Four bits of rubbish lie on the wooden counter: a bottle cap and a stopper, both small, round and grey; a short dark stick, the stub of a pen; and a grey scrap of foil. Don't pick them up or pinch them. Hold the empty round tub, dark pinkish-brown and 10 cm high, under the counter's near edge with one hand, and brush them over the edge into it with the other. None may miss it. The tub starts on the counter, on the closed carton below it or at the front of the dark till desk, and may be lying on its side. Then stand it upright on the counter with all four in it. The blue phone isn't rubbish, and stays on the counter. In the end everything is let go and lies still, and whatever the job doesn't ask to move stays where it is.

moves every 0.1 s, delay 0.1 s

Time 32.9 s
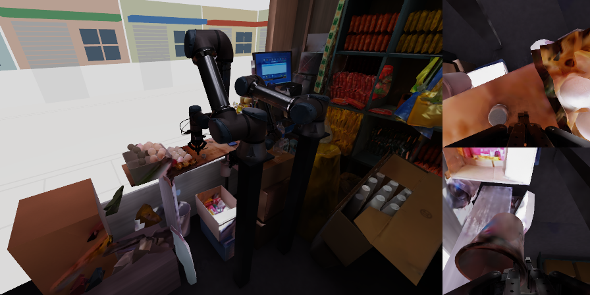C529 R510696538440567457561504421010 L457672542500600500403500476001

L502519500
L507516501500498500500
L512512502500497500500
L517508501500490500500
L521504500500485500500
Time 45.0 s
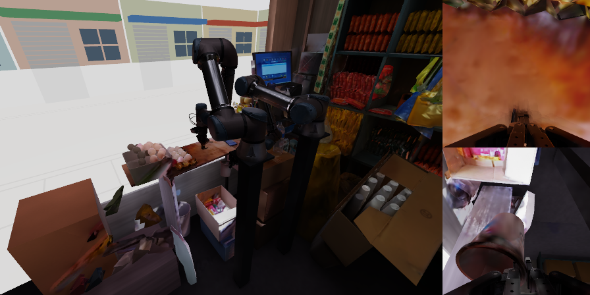C529 R510696538440567457561504421010 L463678575500600499433500574001

L505499496
L504499497
L504499497
L504499498500499500500
L504499498500498500500
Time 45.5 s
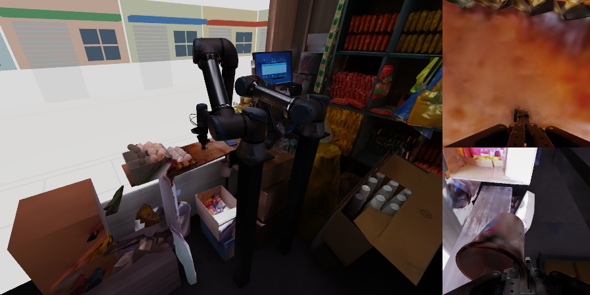C529 R510696538440567457561504421010 L464678574500600500432500573001

L504499498
L504499497500497500500
L504499497500497500500
L504499497500497500500
L503499497500497500500
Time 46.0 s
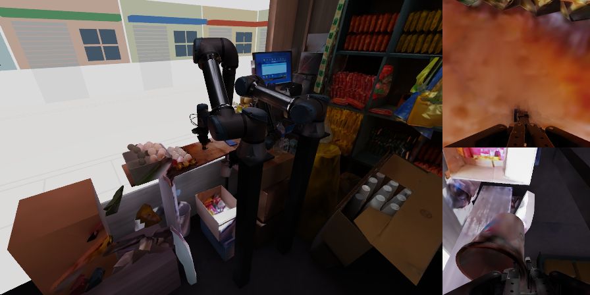C529 R510696538440567457561504421010 L465678573500600500430500572001

L503499497500497500500
L503499497500497500500
L503499498
L502499499
L502499500
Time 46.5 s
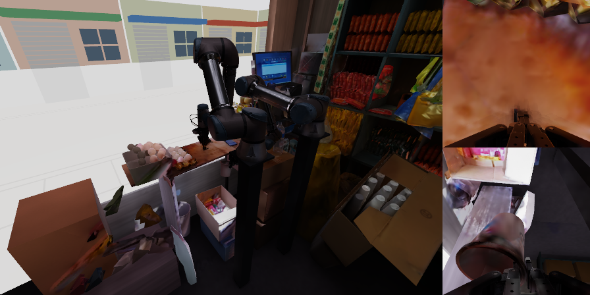C529 R510696538440567457561504421010 L466678572500600500428500569001

hold
hold
L504499497500496499500
L507499494500493500500
L509499491500489500500
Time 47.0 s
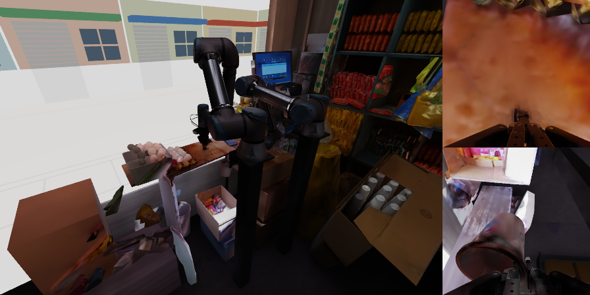C529 R510696538440567457561504421010 L467678571500600500427500568001

L511499490500487500500
L512499489501486500500
L513499489501485500500
L514499490501485500500
L515499490500485500500
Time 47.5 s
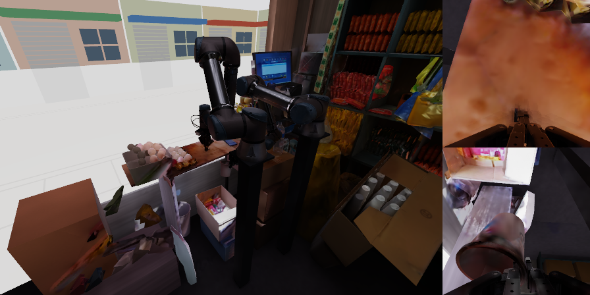C529 R510696538440567457561504421010 L470678568500600500419500558001

L515499491500486500500
L516499492500486500500
L516499492500487500500
L516500493500487500500
L516500493501488500500
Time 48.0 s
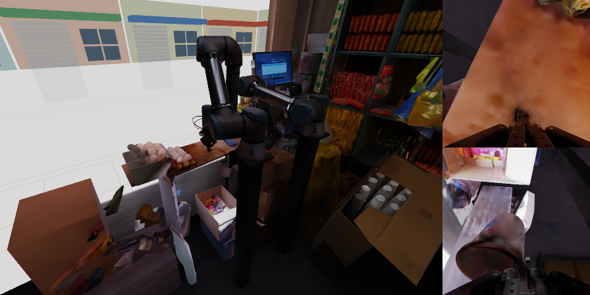C529 R510696538440567457561504421010 L475678565500600499411500545001

L516500494501489500500
L517500494501490500500
L517499495500491500500
L517499495500493500500
L517499496500494500500
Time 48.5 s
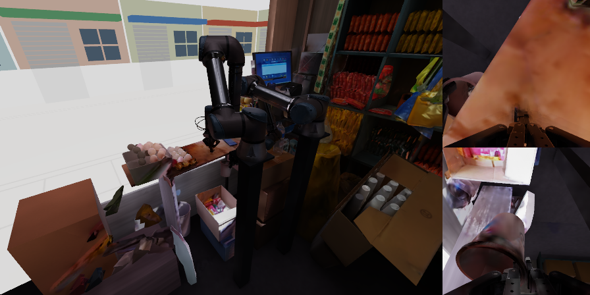C529 R510696538440567457561504421010 L480678563500600500406500535001

L517499496500495500500
L518500496500496500500
L518500496
L518500497501499500500
L518500497501501500500
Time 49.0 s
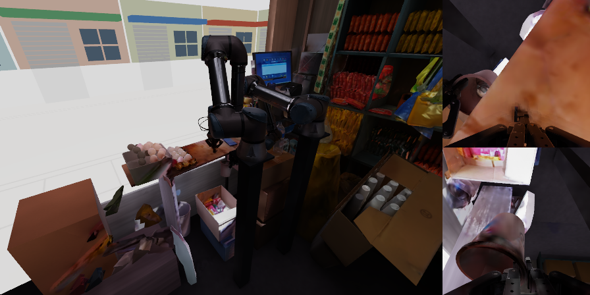C529 R510696538440567457561504421010 L485678561500600499405500530001

L518500497
L518500497500504500500
L518500496500505500500
L518500496500507500500
L518500496500508500500
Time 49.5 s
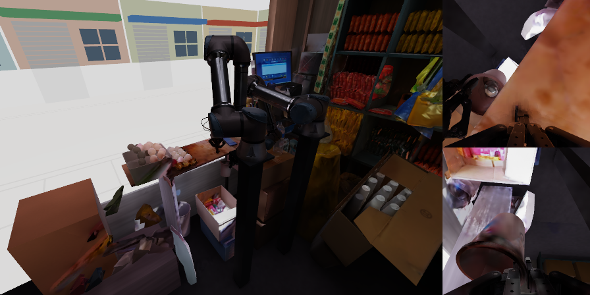C529 R510696538440567457561504421010 L490678560500600500405500532001

L517500496500509500500
L517500495500510500500
L517500495500511500500
L517500494500512500500
L517500494500513500500
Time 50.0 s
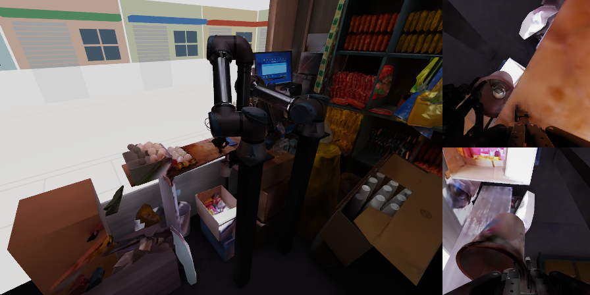C529 R510696538440567457561504421010 L496678559500600500409500541001

L517500493500514500500
L517500492500513500500
L516501492500512500500
L512501493500509500500
L511501493500506500500
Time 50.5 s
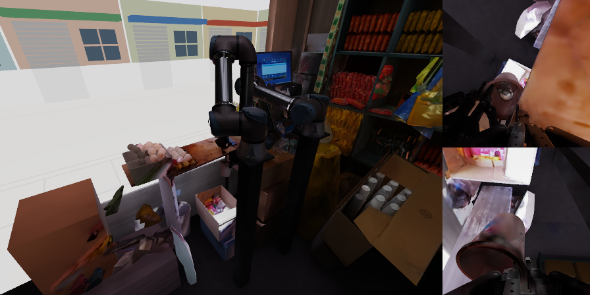C529 R510696538440567457561504421010 L501678557500600500415500553001

L510501493500504500500
L509501494
L507497495
L504493497
L502488498
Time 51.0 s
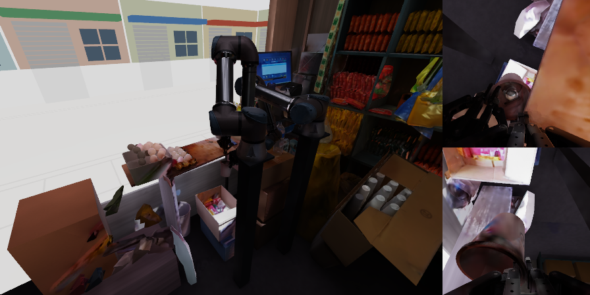C529 R510696538440567457561504421010 L504678555500600500417500556001

L501484500
L500482500
L500480500
L500485500
L500489501
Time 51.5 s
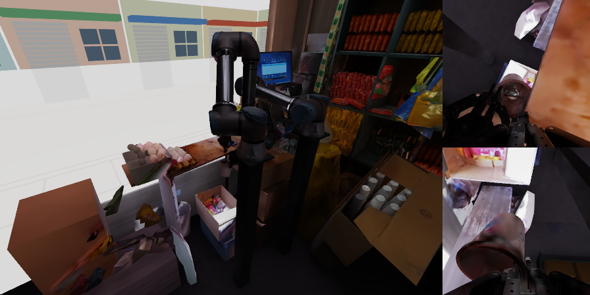C529 R510696538440567457561504421010 L504673555500600500417500556001

L500494501
L500497501
hold
hold
hold
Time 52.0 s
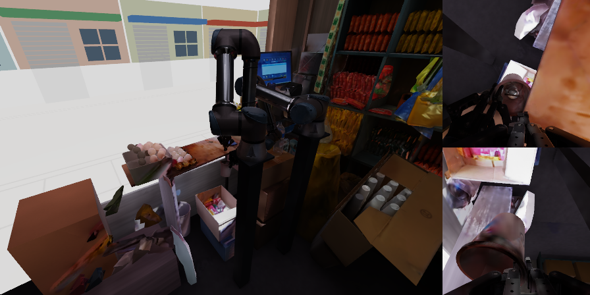C529 R510696538440567457561504421010 L504671555500600500417500556001

hold
R504501503502500501490
R508502507504500501490
R512502510506500501490
R514503512507500500490
R512502510506500500490
R512502510507500500490
R511502509507499500490
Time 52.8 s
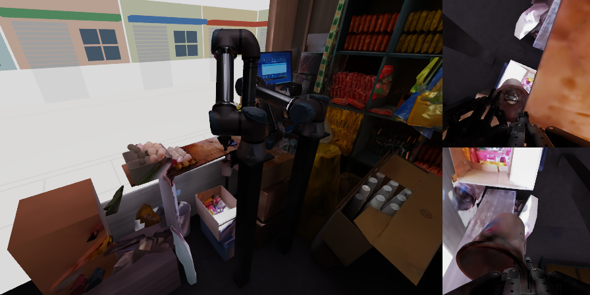C529 R513697541440569460561508421010 L504671555500600500418500557001

R511502508506499500490
R510502508506498500490
R510502508506498500490
R509501508506498500490
R509501507505499499490
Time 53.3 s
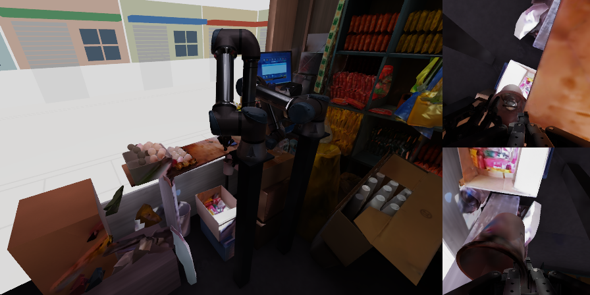C529 R516697543440571464562513423010 L504671555500600500418500557001

R508501507504499499490
R508500506503500499490
R507500506
R506499505502501499490
R505499505
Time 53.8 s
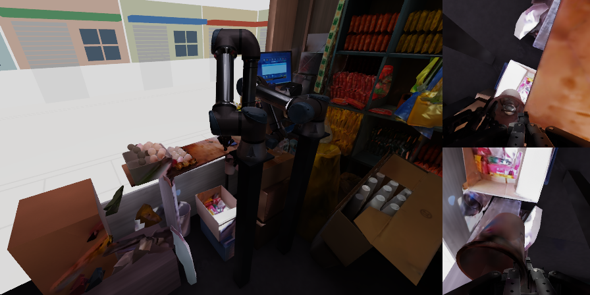C529 R519698545441573466563516424010 L504671555500600500418500557001

R504499505
R504499504
R503499504501500499490
R503499504
R503499504502500499490
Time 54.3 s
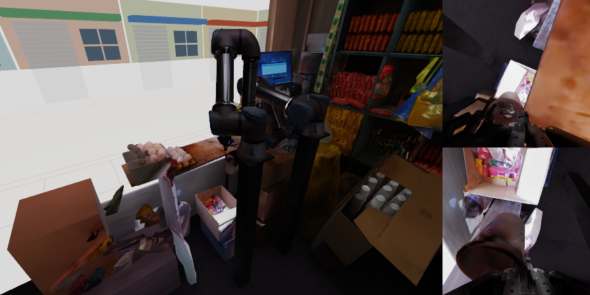C529 R520698546441574467563516424010 L504671555500600500418500557001

R503499504
R503499503
R503499504
R503499504501501499490
R503499504
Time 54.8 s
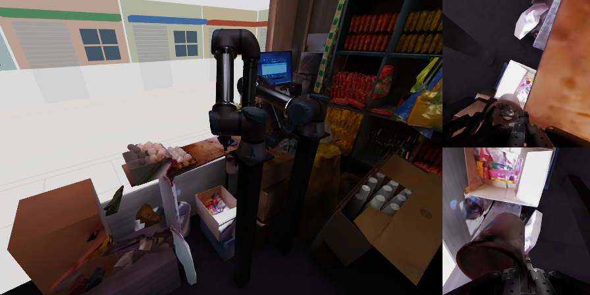C529 R521698547442575468563516424010 L504671555500600500418500557001

R503499504
R503499504
R502499503
R501499502
hold
